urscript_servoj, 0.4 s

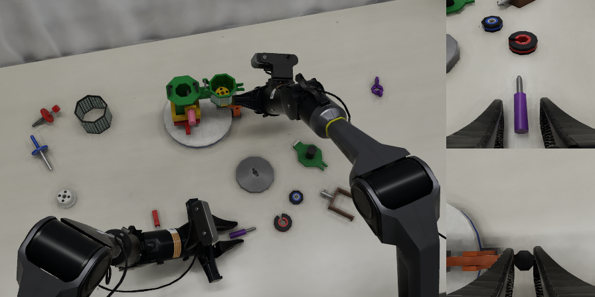R joints 12 127 -90 6 26 14, 520 -143 63, 51 19 -84, 0 -98 -22, 15. L joints -36 126 -42 49 -54 -9, 248 -44 17, 15 -85 -50, -98 -18 0, 30. Camera -6 9 986, 42 -5 -91, -13 -99 0
servoj([0.2098, 2.2173, -1.5684, 0.1092, 0.4509, 0.2516]) # right
rq_move(217) # right
servoj([-0.6200, 2.2064, -0.7270, 0.8604, -0.9438, -0.1605]) # left
rq_move(178) # left

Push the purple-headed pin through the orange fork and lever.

rq_move(255) # right
servoj([-0.6200, 2.2065, -0.7279, 0.8603, -0.9415, -0.1601]) # left
rq_move(255) # left
